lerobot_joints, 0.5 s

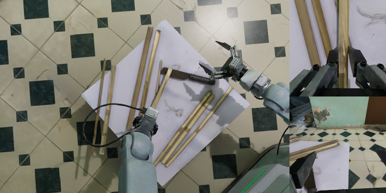R joints -78 73 28 115 15 -23 0, 539 -219 140, 95 13 -28, 14 -99 1, 101. L joints -45 -63 116 -86 -87 20 21, 523 99 52, 12 -31 -94, -94 -35 0, 16. Camera 555 93 1407, 3 -3 -100, -71 -70 0
{"right_j1.pos": -77.7, "right_j2.pos": 72.9, "right_j3.pos": 28.0, "right_j4.pos": 115.1, "right_j5.pos": 15.4, "right_j6.pos": -23.1, "right_j7.pos": 0.2, "right_grip.pos": 100, "left_j1.pos": -44.6, "left_j2.pos": -63.2, "left_j3.pos": 116.5, "left_j4.pos": -86.3, "left_j5.pos": -86.7, "left_j6.pos": 20.5, "left_j7.pos": 20.7, "left_grip.pos": 16}

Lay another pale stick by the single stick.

{"right_j1.pos": -77.7, "right_j2.pos": 72.9, "right_j3.pos": 28.0, "right_j4.pos": 115.1, "right_j5.pos": 15.4, "right_j6.pos": -23.1, "right_j7.pos": 0.2, "right_grip.pos": 100, "left_j1.pos": -46.8, "left_j2.pos": -61.1, "left_j3.pos": 117.1, "left_j4.pos": -99.0, "left_j5.pos": -81.2, "left_j6.pos": 18.7, "left_j7.pos": 16.1, "left_grip.pos": 0}
